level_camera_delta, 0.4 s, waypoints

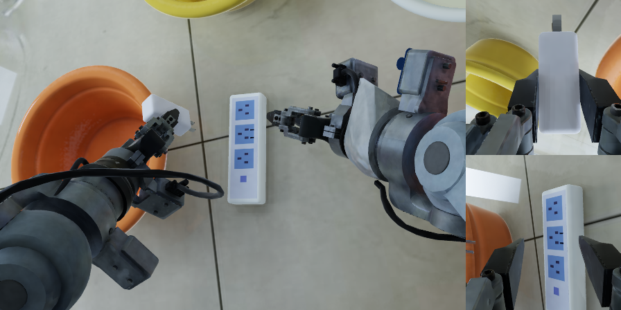R -161 602 165, -72 60 35, 64 77 0, 42. L -311 549 165, 0 77 64, -86 32 -39, 26. Camera 716, -36 92 18, 93 37 0

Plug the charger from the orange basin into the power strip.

R500500500500500500499 L555527490523535535474
